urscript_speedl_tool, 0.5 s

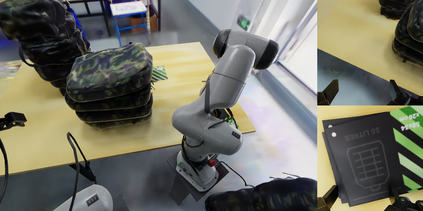R 406 983 689, 1 100 -6, 15 -6 -99, 88. L -492 452 251, -29 86 41, 82 1 57, 88. Camera 1000, 0 79 62, 100 0 0

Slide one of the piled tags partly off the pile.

speedl(in_tool([0.002, -0.001, -0.001, 0.00, 0.00, 0.00]), a=5) # right
rq_move(1) # right
speedl(in_tool([0.000, 0.000, 0.000, 0.00, 0.00, 0.00]), a=5) # left
rq_move(0) # left
